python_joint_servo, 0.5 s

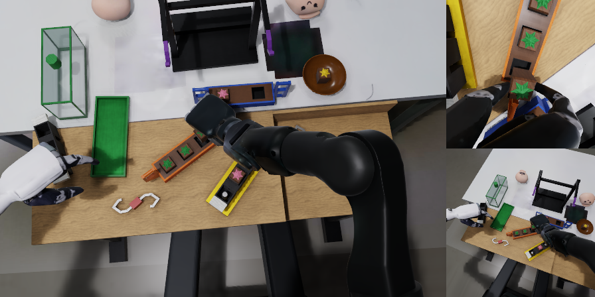R joints -103 -12 131 8 47 14 -20, 483 48 87, 3 4 -100, 64 77 5, 26, tips -4 94 168, -4 140 185, -15 93 120, -33 96 122, -55 97 120. L joints -25 77 -23 -8 -17 -26 -24, 373 265 225, -8 -60 -80, 72 -59 37, 52, tips -1 102 160, -1 177 166, 8 104 106, 27 105 107, 46 109 109. Camera 223 20 1014, 23 -2 -97, -7 -100 0
right.servo_j([-1.805, -0.201, 2.278, 0.148, 0.819, 0.240, -0.344])
right.gripper.move(0.026)
right.move_thumb(-0.004, 0.094, 0.168)
right.move_index(-0.004, 0.140, 0.185)
right.move_middle(-0.015, 0.093, 0.120)
right.move_ring(-0.033, 0.096, 0.122)
right.move_little(-0.055, 0.097, 0.120)
left.servo_j([-0.438, 1.342, -0.407, -0.139, -0.293, -0.460, -0.412])
left.gripper.move(0.052)
left.move_thumb(-0.001, 0.102, 0.160)
left.move_index(-0.001, 0.177, 0.166)
left.move_middle(0.008, 0.104, 0.106)
left.move_ring(0.027, 0.105, 0.107)
left.move_little(0.046, 0.109, 0.109)

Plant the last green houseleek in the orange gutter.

right.servo_j([-1.786, -0.167, 2.336, 0.176, 0.849, 0.199, -0.389])
right.gripper.move(0.000)
left.gripper.move(0.056)
left.move_thumb(-0.001, 0.103, 0.160)
left.move_index(-0.001, 0.176, 0.166)
